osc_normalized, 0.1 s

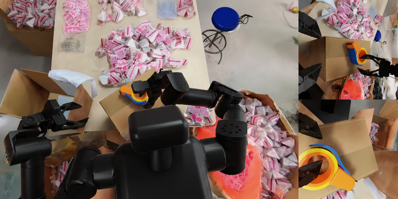R 318 17 343, -8 41 -91, 98 17 -1, 56. L 270 292 450, 31 -64 -70, -90 -44 1, 64. Camera 3 27 1342, 30 -4 -95, -15 -99 0

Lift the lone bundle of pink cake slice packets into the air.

[0.005, -0.072, 0.109, -0.002, 0.001, 0.005, -0.66, 0.000, 0.000, 0.000, 0.000, 0.000, 0.000, -0.35]
